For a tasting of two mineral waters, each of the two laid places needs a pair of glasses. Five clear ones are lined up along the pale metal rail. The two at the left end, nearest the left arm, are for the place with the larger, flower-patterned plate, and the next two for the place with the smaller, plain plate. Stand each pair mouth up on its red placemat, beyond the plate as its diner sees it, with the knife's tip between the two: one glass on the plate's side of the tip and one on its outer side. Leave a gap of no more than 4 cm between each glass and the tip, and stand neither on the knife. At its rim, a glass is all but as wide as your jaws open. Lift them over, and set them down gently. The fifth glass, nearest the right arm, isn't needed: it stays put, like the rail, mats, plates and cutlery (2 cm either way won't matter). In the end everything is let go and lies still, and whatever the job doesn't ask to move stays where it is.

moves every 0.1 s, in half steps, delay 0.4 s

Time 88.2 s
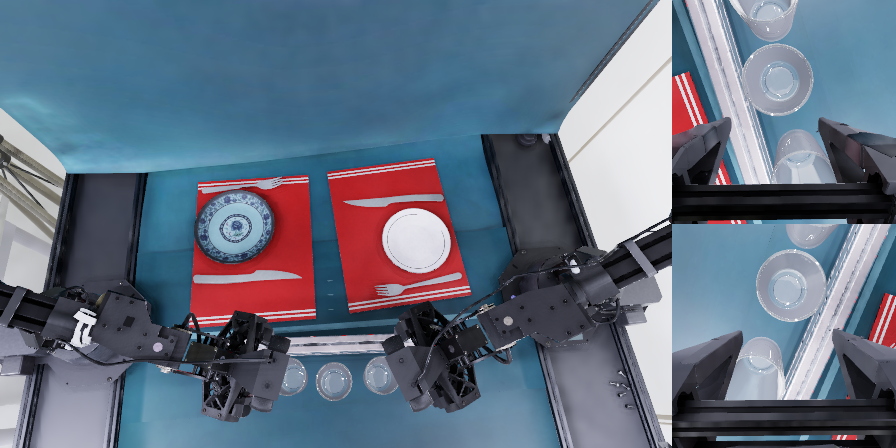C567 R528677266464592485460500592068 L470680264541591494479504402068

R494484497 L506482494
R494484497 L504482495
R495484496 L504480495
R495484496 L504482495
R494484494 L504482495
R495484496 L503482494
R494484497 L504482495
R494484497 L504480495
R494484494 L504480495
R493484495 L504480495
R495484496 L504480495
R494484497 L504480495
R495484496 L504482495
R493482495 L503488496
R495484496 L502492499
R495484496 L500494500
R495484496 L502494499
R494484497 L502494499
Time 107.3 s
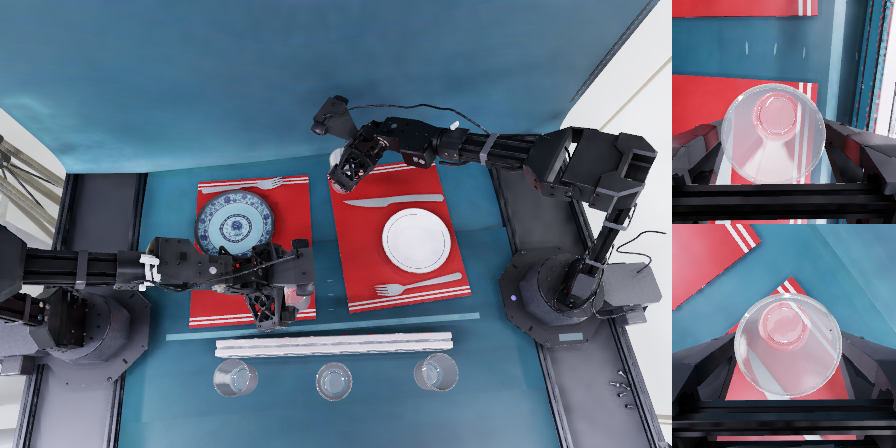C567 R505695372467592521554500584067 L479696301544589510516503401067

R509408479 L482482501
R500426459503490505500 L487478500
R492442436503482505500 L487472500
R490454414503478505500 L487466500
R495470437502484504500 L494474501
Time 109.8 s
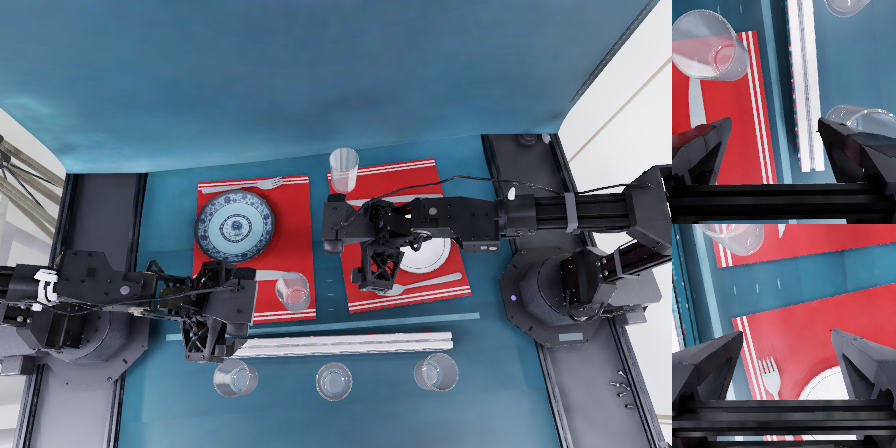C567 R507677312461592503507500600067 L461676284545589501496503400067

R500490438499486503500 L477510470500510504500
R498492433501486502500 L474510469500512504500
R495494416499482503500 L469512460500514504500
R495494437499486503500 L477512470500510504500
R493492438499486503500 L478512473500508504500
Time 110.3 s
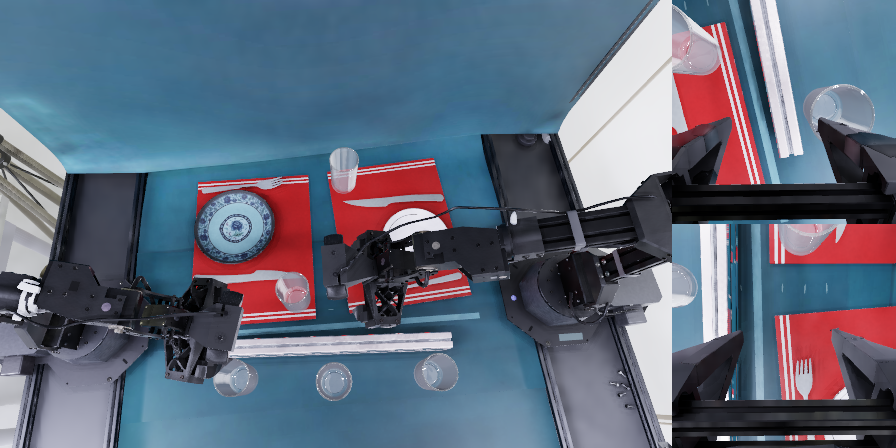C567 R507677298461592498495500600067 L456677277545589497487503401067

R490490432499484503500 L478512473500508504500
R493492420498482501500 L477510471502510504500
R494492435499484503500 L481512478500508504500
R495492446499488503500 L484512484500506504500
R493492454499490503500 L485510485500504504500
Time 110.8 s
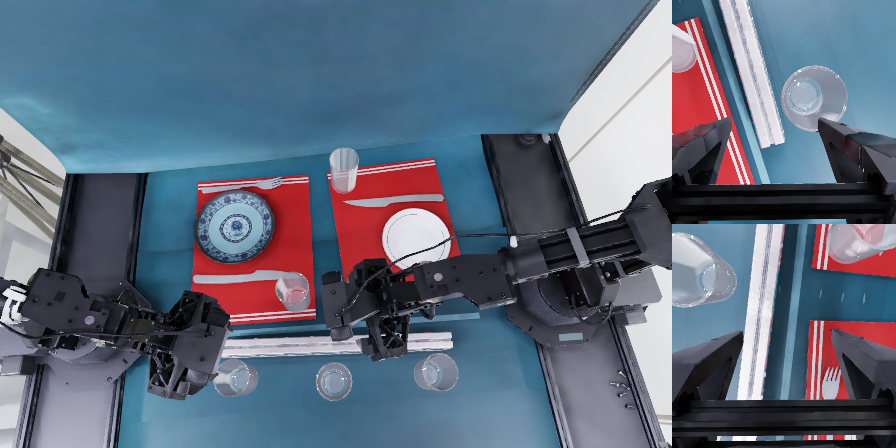C567 R507677284461592494483500599067 L451677271544589493479503402067

R492490456499490503500 L489510483500504504500
R495488457498492501500 L490510485
R496488463498492501500 L490512490503504505500
R497488474 L492510493
R496490477 L492508493
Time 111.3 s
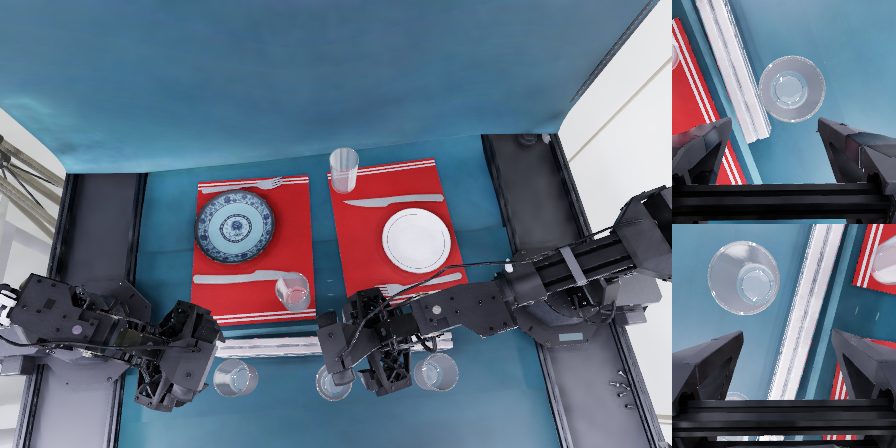C567 R506678272462592490473499596067 L448677266544589491474503404067

R496490477499496503500 L494510494
R496490477 L492512493500502504500
R496490477499496503500 L492512493
R496488480497496504500 L494510494
R497488486 L496510493
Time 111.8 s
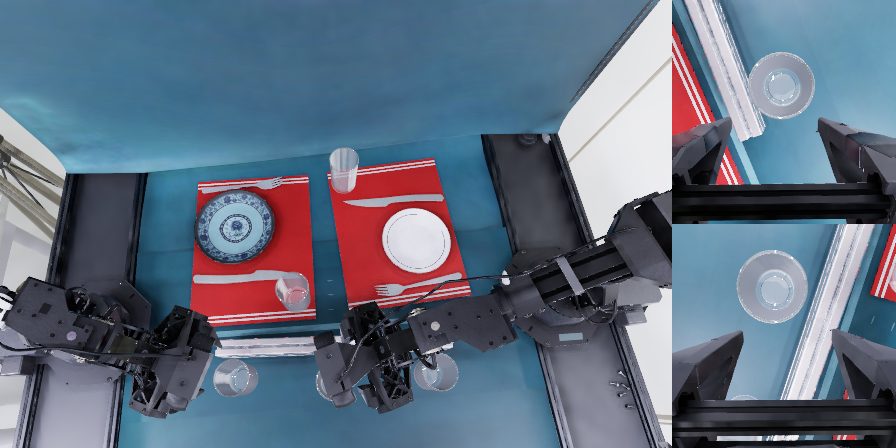C567 R505678266463592488468500595067 L447677265544589490472504404067

R497488490 L495510496
R496488493 L498508496
R496488493 L497510499
R496488493 L496510497
R496488493 L498508496
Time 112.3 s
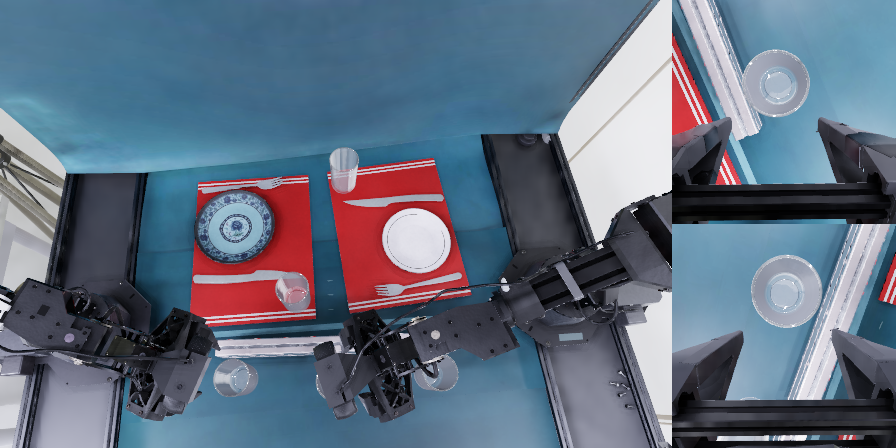C567 R505678263463592487466500594067 L446677264543589490471503404067

R496490493 L498508496
R498490492 L496510497
R496488493 L498510496
R496488493 L499510498
R496488493 L499508498
R496488493 L497510499
R496488493 L496510497
R496486493 L497510499
R498488492 L497508499
R498492496 L497510499
R499494498 L499508498
R499494498 L497510499
R499494498 L497510499
R499494498 L497510499
R499494498 L497510499
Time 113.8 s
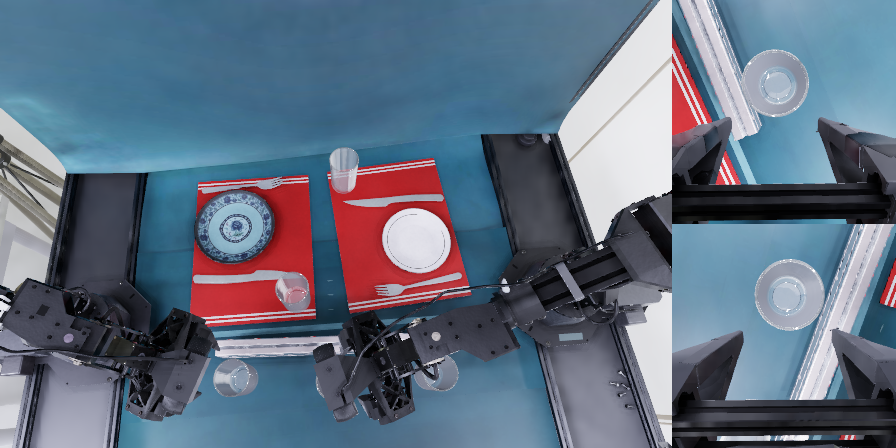C567 R505677263463592486466500594067 L446677264544589490471503404067

R497494499 L497510499
R499494498 L499510498
R499494498 L499510498
R499494498 L496510497
R496512500 L502528499
R491528500 L504546498
R487552500 L510568497
R487562500 L513574495
R494550501 L510558497
R491540500 L511548496
R488536500 L513544495
R492528502 L511534499
R489522501 L510530497
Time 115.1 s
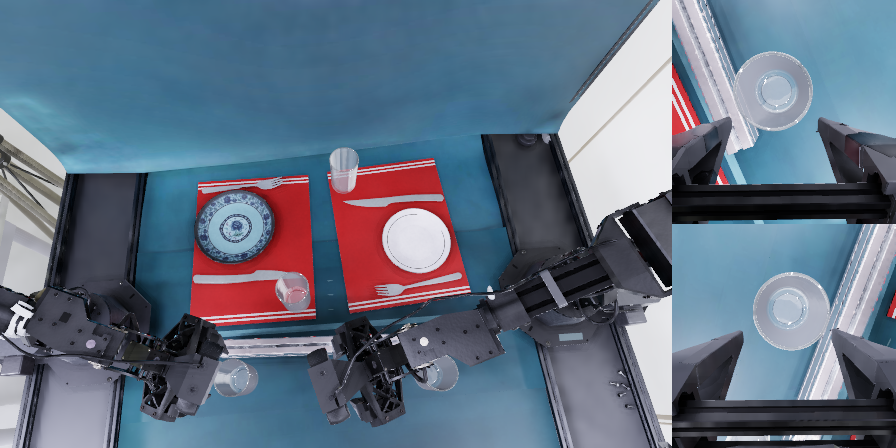C567 R502684261461591486466500594067 L448686263544589489471503404067

R485514497 L510528497
R485514497 L511528499
R487508498 L509522500
R486506499 L511518499
R486508499 L512518498
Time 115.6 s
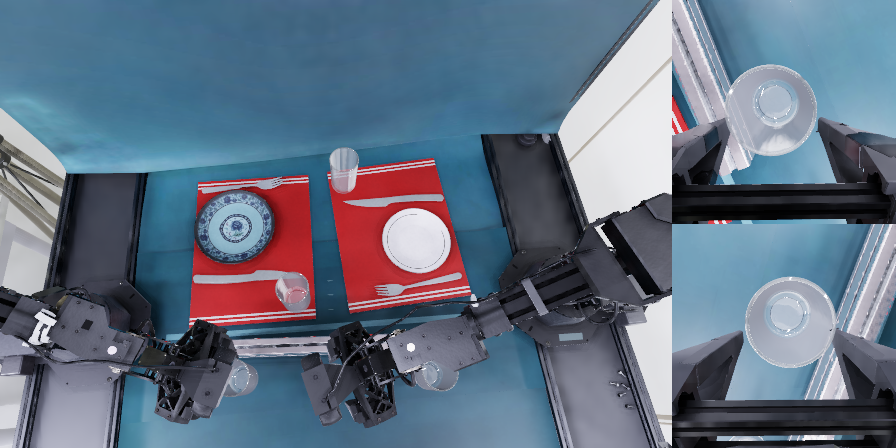C567 R500690261462592486465500594067 L451692262543589489470503405067

R488510500 L514518497
R488508500 L514516497
R494504501 L510510497
R494500501 L506506499
R495498503 L506504499
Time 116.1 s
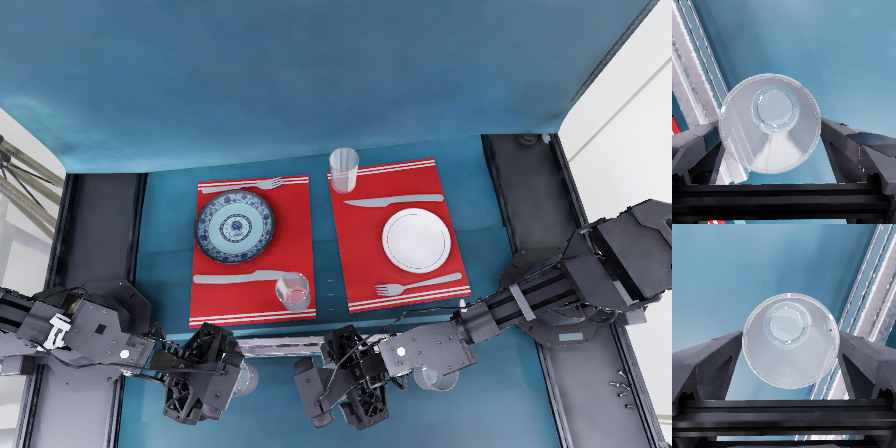C567 R497693260462592486465500594067 L453696261542590489470503405067

L504504500
R496496502 L504506500
R497500504 L505504502
R497498504 L503506501
R497498504 L504504500
L504504500
L504506500
R497498504 L504504500
R499498503 L505504502
R497498504 L503506501
L503504501
L503504501
R497498504 L503506501
R499498503 L504504500
L503506501
L504504500
L504504500
L503504501
L504504500
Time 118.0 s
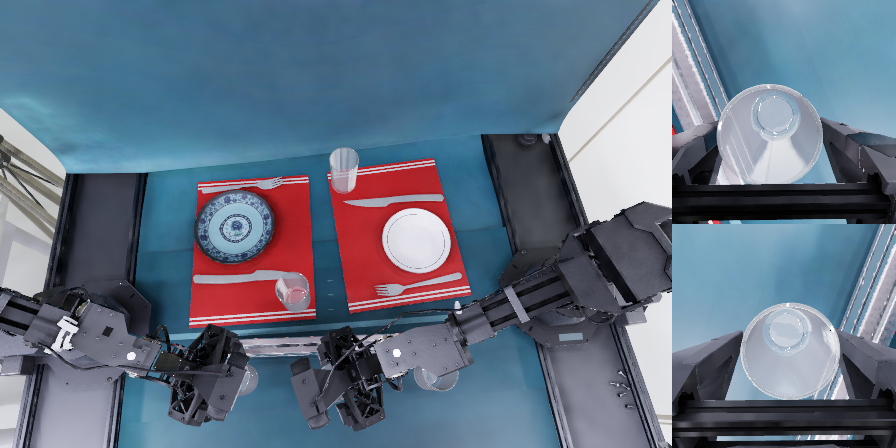C567 R496693259462591486466500594067 L454697261543590489470503405067

L503506501
L503504501
L503504501
R500500500500500500460 L503504501501500502460
R500500500500500500460 L503506501501500502460
R501502502502500499460 L504504500501500502460
R500498500500500500460 L503504501501500502460
R501498497500500500460 L503506501501500502460
R500484500 L503492501
R501470497 L504476500
R501442497 L504452500
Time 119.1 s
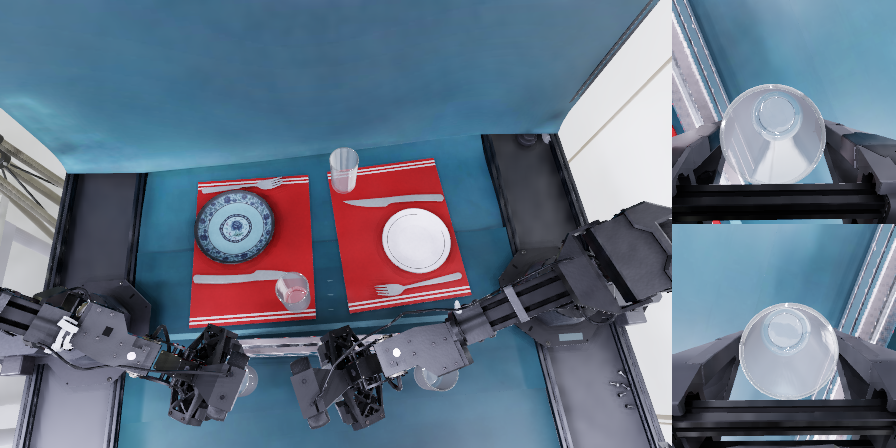C567 R496693260462592486466500594062 L454697261543590489470503405062

R495410496 L506432499
R495376496497500506490 L507408501
R495360498497500506490 L504394500
R498370526 L504388511
R502384554498504505490 L503390526
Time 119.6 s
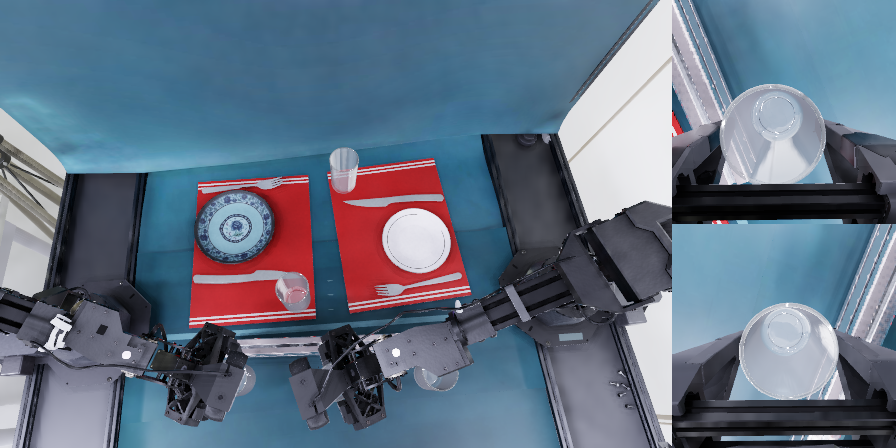C567 R497690260465593487465500594062 L454692261542590490470503405062

R503424576497510504490 L501426552500492500490
R505452584497514504490 L500460566498488501490
R506474581498514505490 L498484576498484501490
R512486580499518503490 L500488575498480501490
R513488577499520503490 L500492575498478501490
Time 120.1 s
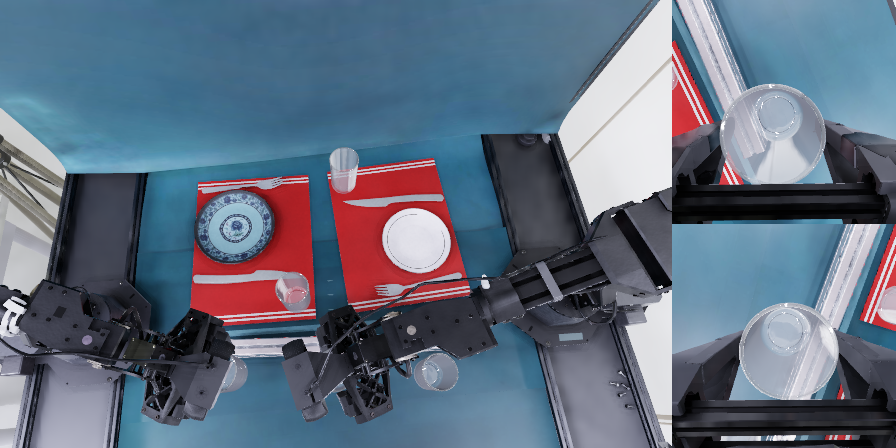C567 R497669266464593488467500594062 L454671264542590490470504405062

R513488577499522503490 L500498575498478501490
R513488582499526503490 L505498575498474501490
R513488582499530503490 L505500572499472503490
R511492578499528503490 L507502567499474503490
R512492576499528503490 L512500568499474503490
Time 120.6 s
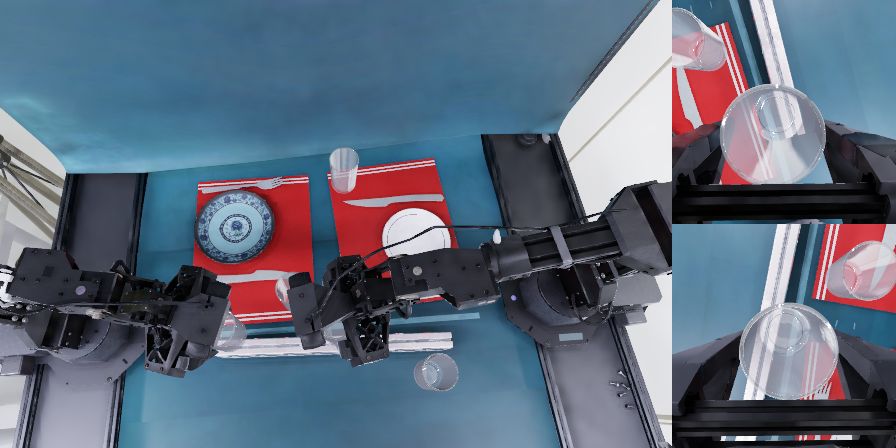C567 R498665284462592492479500598062 L453667280543590495482503402062

R513492577499530503490 L520498571500472500490
R512492571499528503490 L522496565500474500490
R512492573499528503490 L527496563499472498490
R512492576499528503490 L532496567500472500490
R513494577501528502490 L535496568500472500490
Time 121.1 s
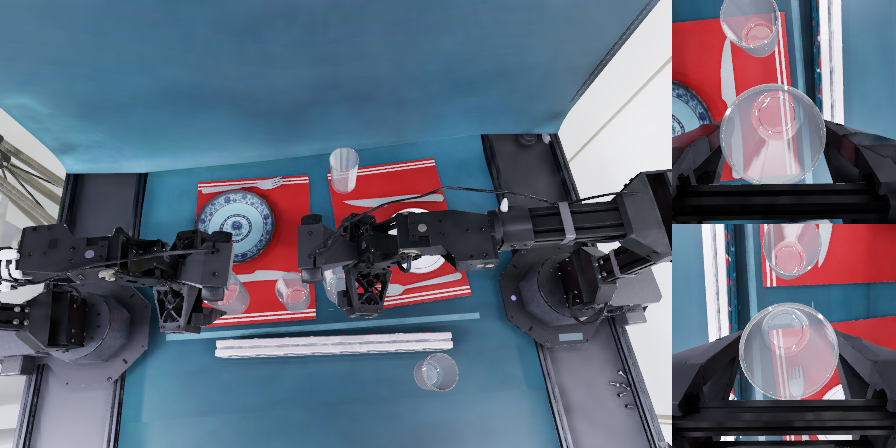C567 R500665303461592500501500600062 L453667296543590504502503400062

R514492579502526504490 L541496567500474500490
R515492578501524502490 L549496564499474498490
R514492576501524502490 L553496564500476500490
R513494582499522503490 L559502559500480500490
R510500581499518503490 L564510554500482500490
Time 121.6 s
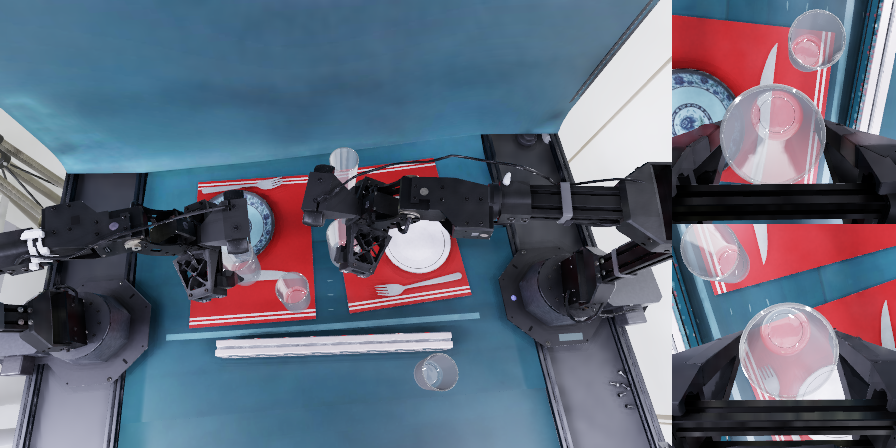C567 R502665320462592509522500597062 L458667309541590512522503402062

R508504582499516503490 L565516549499484498490
R505528568501508502490 L556536536501490497490
R501548552 L544552526501494497490
R501560540500502500490 L533558519
R503548521 L520540512
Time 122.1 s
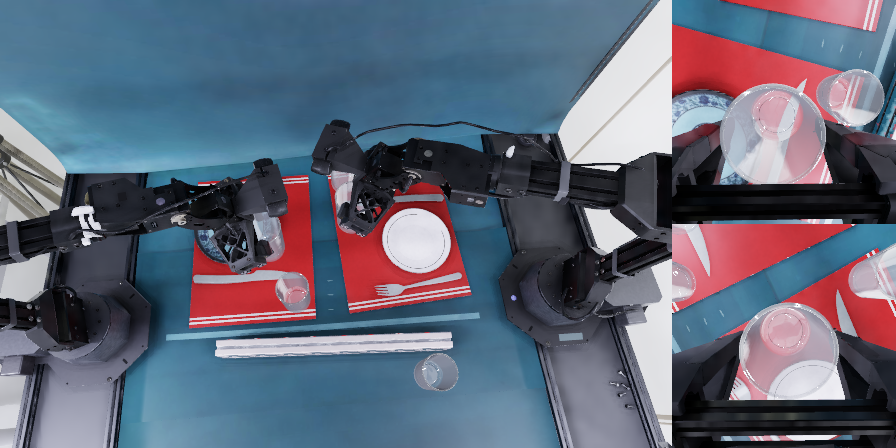C567 R506665338464592515538500592062 L469668321538591518536503407062

R502544508 L508538507
R499544498 L503538505
R500546496 L499540503
R502540495 L499534503
R503534496 L500528504
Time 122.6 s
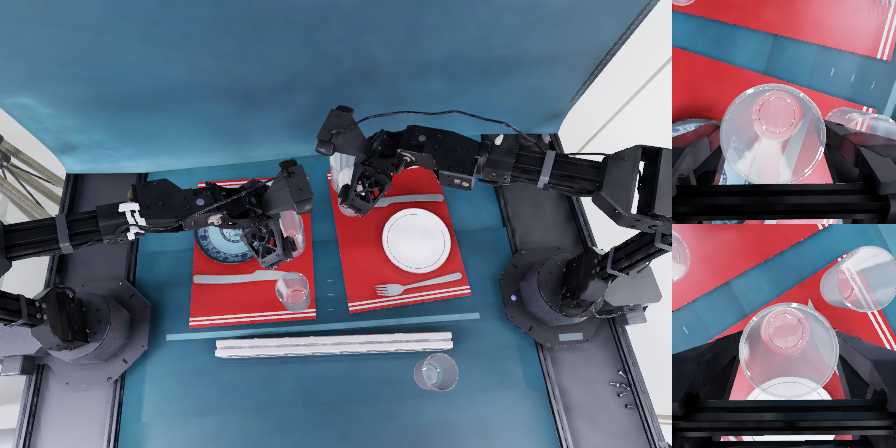C567 R507672349464592517542500591062 L477677325539590519539503408062

R501526497 L500522504
R503524496 L499520503
R503524496 L499518503
R503526496 L499520503
R503526496 L497520504
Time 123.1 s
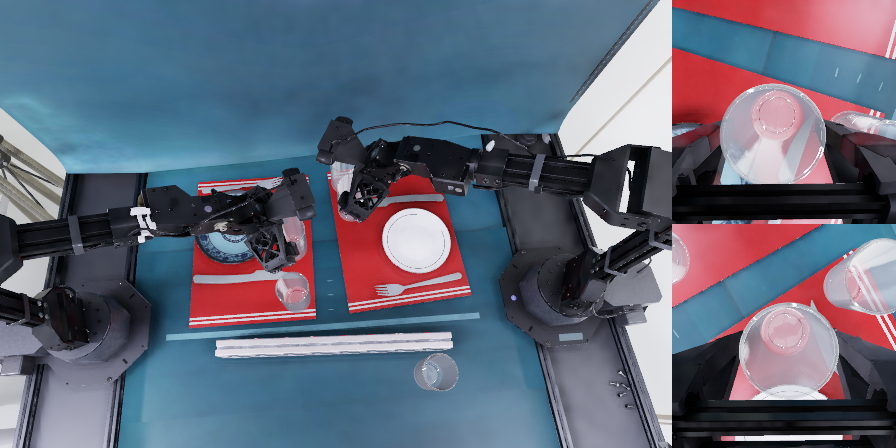C567 R507680349463591517542500591062 L477683325539590519539503408062

R503520496 L497516504
R502514495 L497512504
R503510496 L499506503
R503508496 L499506503
R500506496 L500506504
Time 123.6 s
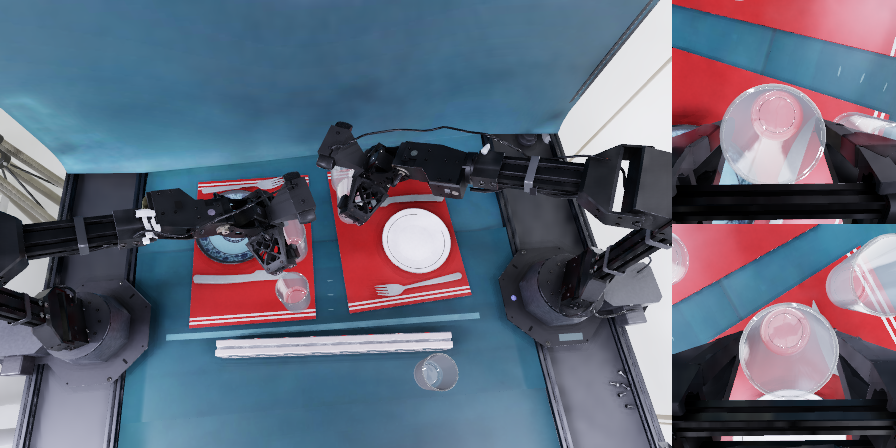C567 R507684349463591517542500591062 L477687325539590519539503408062

R503506496 L499506503
R503508496 L499506503
R503508496 L497504504
R503506496 L497506504
R502506495 L498506501
R501506497 L499504503
R502506495 L499504503
R503506496 L498506501
R502508495 L499504503
R502506495 L498506501
R503506496 L499502503
R502508495
R503508496 L497504504
R502506495 L498506501
R502504495 L499502503
R502508495 L499504503
R503506496 L499506503
R503506496 L499504503
R500506496 L499504503
R502506495 L499504503
R502508495
R502506495 L497504504
R503506496
R504520495 L496518502
R507536492 L495532503
R505532493 L493530504
R505530493 L494526506
R503528494 L495526503
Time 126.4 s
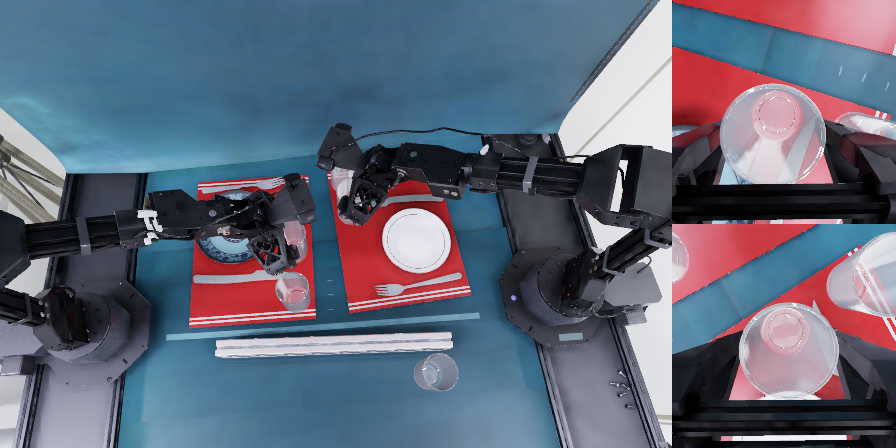C567 R507684349463591517542500591062 L477688325539590519539503408062

R503526494 L496526500
R503524494 L496524502
R503524494 L496522502
R503522494 L498516501
R503522494 L497518504
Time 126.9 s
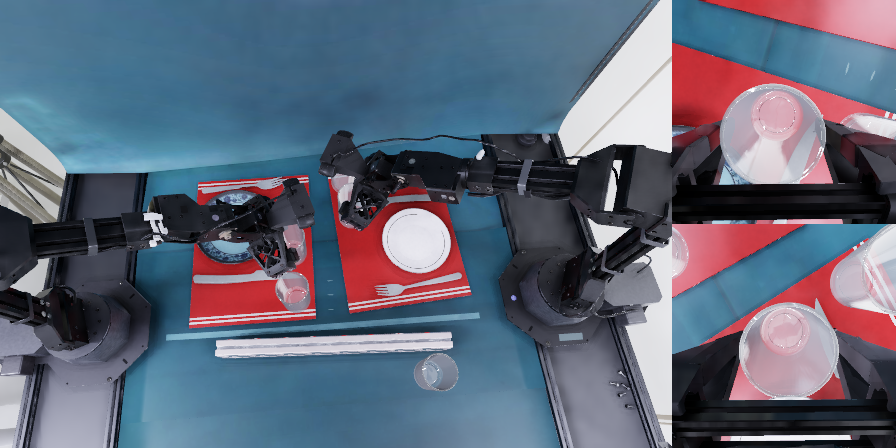C567 R508690349463591517542500591062 L476693325539590520539503408062

R501522493 L498522501
R503518494 L498516501
R503516494 L493518499
R505516493 L493516499
R507518492 L493516499
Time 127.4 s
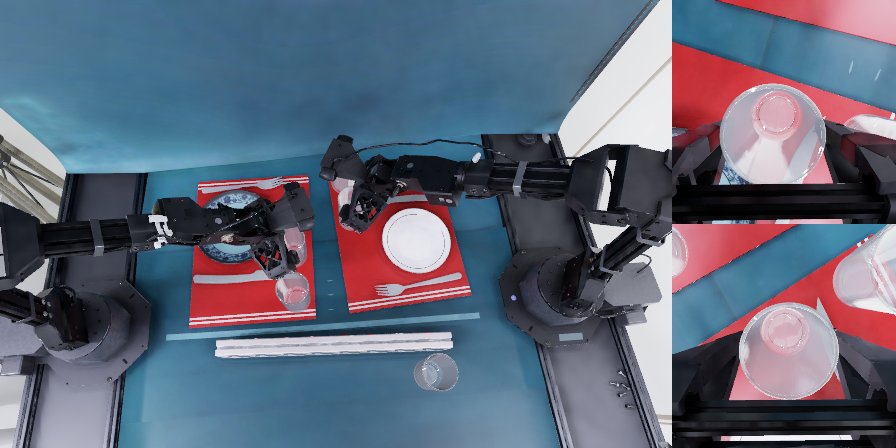C567 R507693349463591517542500591062 L476696326539590520540503408062

R505516493 L492518498
R505516493 L492516498
R505516493 L492516498
R505516493 L493516499
R505516493 L492516498
R505516493 L492516498
R505516493 L492516498
R507516492 L490518499
R507516492 L492516498
R505516493 L492516498
R505516493 L495516498
R505518493 L492516498
R505516493 L492516498
R505516493498498496514 L492516498498500505514
R507516492498498496506 L492518498498500505506
R507516492498498496505 L492516498498500505505
R504508495 L494512497
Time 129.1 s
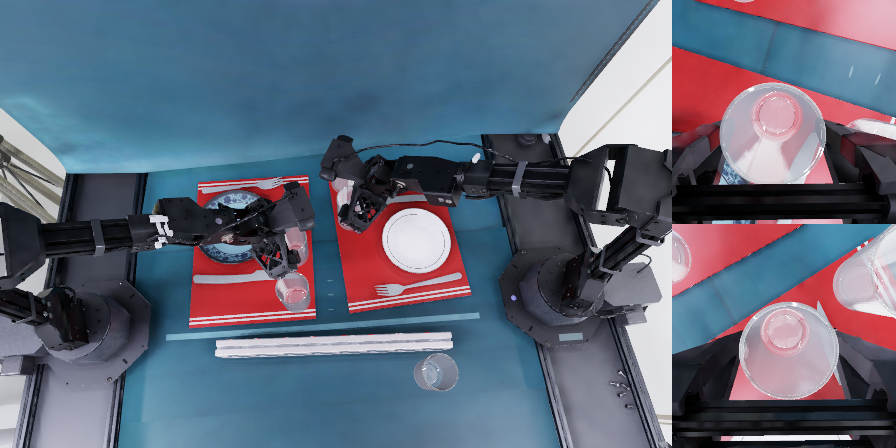C567 R507693349462591518542500591062 L477696326541589520540503408062

R503506496 L495510498
R502506495 L494510497
R513494491 L483500493
R526484486 L473486488
R530460484 L467466486
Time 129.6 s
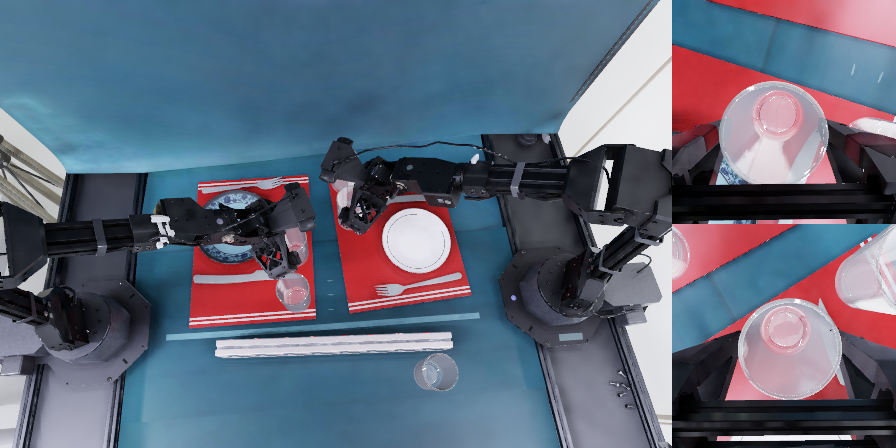C567 R507694349463591517541500591067 L477697326540590520539503408067

R531446481 L467450486
R526430486 L473436488
R521418488 L479426491
R510424492 L488432495
R502436495 L496442497
R499458498 L502466499
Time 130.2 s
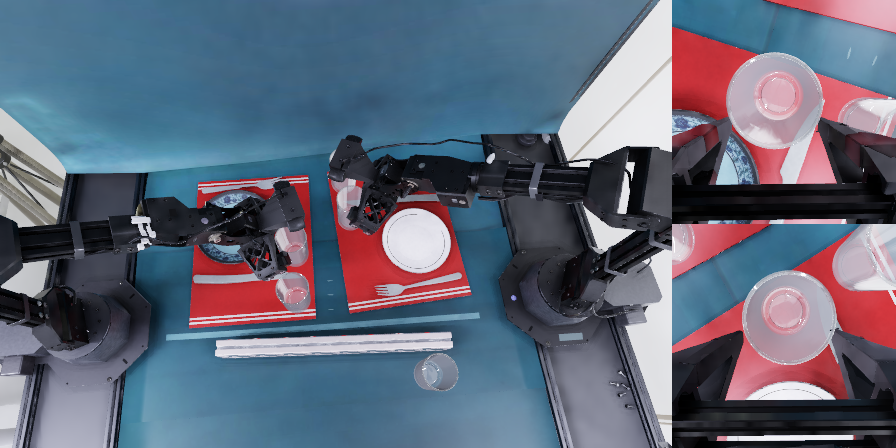C567 R512689347464592516541500591067 L471691324538590520539503408067

R496476497 L504480500
R496484500 L504490500
R495484498 L503492501
R495484498 L504492500
R495486498 L503492501
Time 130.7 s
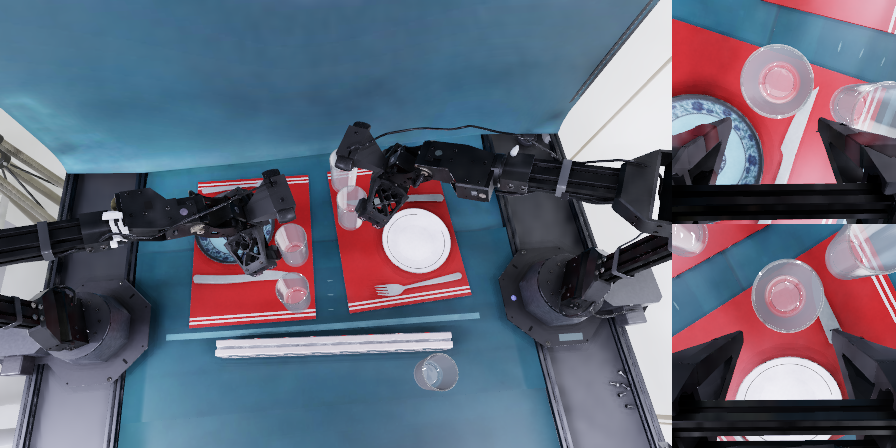C567 R515678345465592516541500591067 L469681323538591520540503408067

R495486498 L504492500
R495486498 L503492501
R495486498 L503492501
R496486500 L505490502
R495486498 L504492500
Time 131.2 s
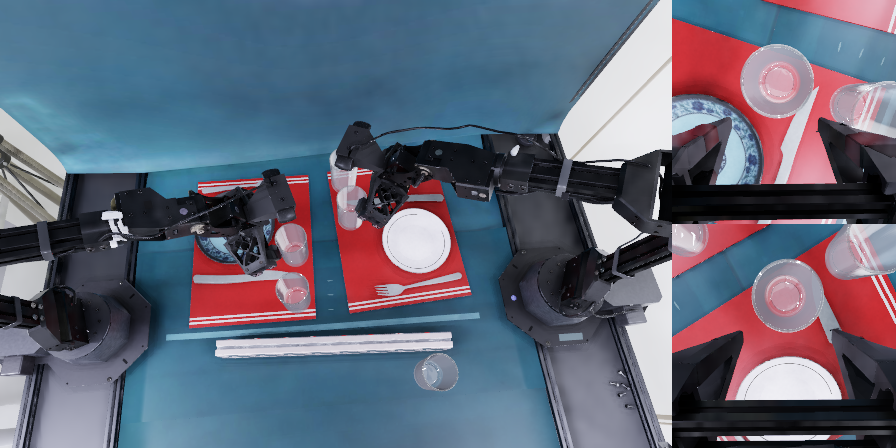C567 R515678345465592516541500591067 L469681323537591520540503408067

R496488497 L504492500
R496486500 L502494499
R497488499 L504492500
R496486500 L504494500
R495486498 L504490500
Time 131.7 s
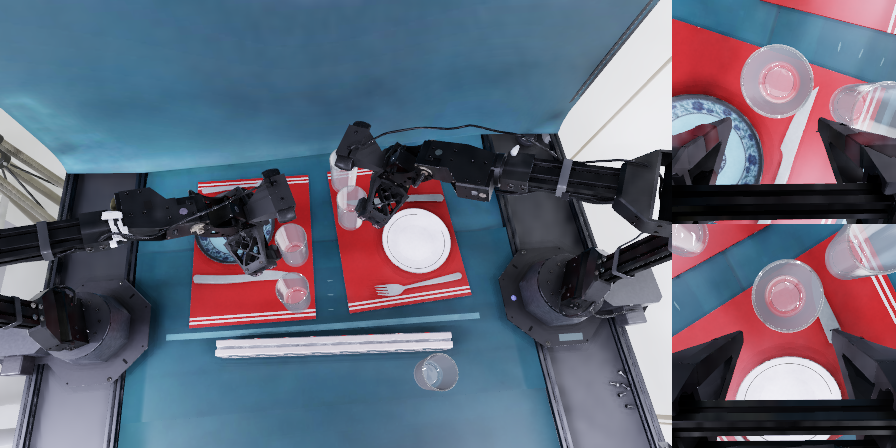C567 R515678345465592516541500591067 L469681323538591520540503408067

R495486498 L503492501
R497488499 L504492500
R496486500 L503492501
R495486498 L504492500
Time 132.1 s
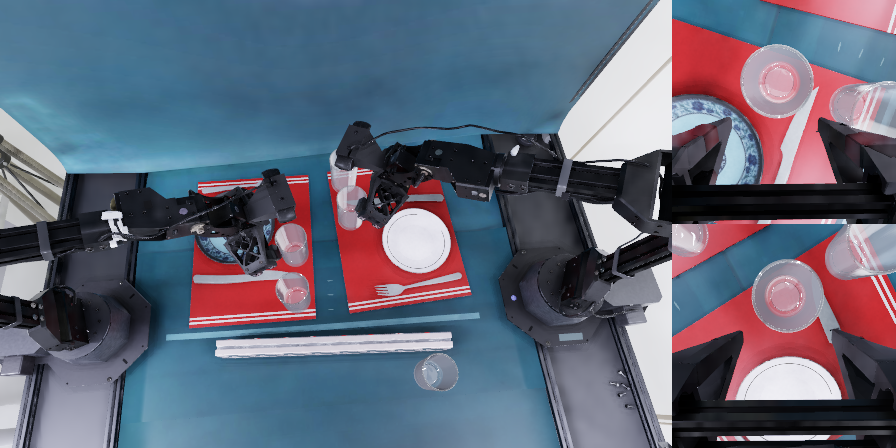C567 R515678345465592516541500591067 L469681323538591520540503408067

R495486498 L503492501
R497488499 L504492500
R496486500 L504492500
R496486500 L504492500
R496486500 L503492501
R496486497 L503492501
R495486498 L504494500
R495486498 L504492503
R496486500 L503492501
R496486497 L504492500
R497488499 L504492500
R496486500 L503492501
R495486498 L502494499
R496486497 L503494501
R495486498 L503492501
done
